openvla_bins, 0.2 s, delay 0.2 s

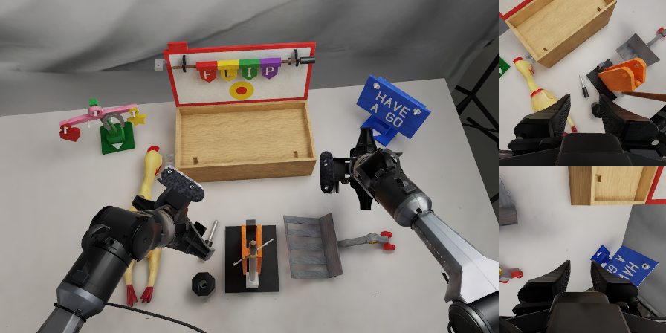R 240 1 839, 16 -5 99, -1 -100 -5, 32. L -111 106 714, 26 10 96, 81 52 -27, 46. Camera 899, 0 -43 -90

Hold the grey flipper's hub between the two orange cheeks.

127 149 124 109 123 126 86 128 128 128 128 128 128 117
